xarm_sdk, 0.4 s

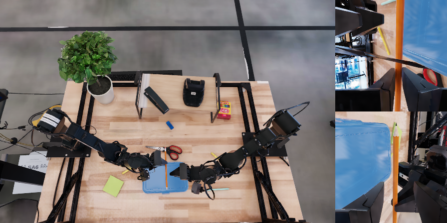R -165 -27 140, 1 89 -46, 0 46 89, 30. L -111 19 122, 2 -88 -47, -3 47 -88, 6. Camera -291 14 1051, 42 -1 -91, -1 -100 1
right.set_servo_cartesian([-164.6, -26.7, 140.0, 117.3, 0.3, 179.8])
right.set_gripper_position(319)
left.set_servo_cartesian([-110.8, 19.2, 122.4, -118.3, -0.9, -178.3])
left.set_gripper_position(64)

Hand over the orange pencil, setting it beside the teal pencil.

right.set_servo_cartesian([-164.6, -26.7, 140.0, 117.3, 0.4, 179.7])
right.set_gripper_position(322)
left.set_servo_cartesian([-111.7, 14.8, 125.3, -117.2, 0.1, -179.9])
left.set_gripper_position(0)
